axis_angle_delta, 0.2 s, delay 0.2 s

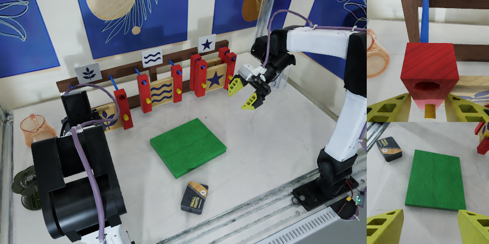R 294 -150 177, -7 81 -58, 96 21 17, 53. L 437 301 142, 86 2 -51, 3 -100 2, 33. Camera -200 257 693, 65 -29 -70, -41 -91 0

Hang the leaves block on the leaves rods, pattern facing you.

right position: 0.0 0.0 0.0; gripper: 5.4
left position: 0.2 0.2 -0.1; rotation: 1.00 0.07 0.05 1.1; gripper: 0.0
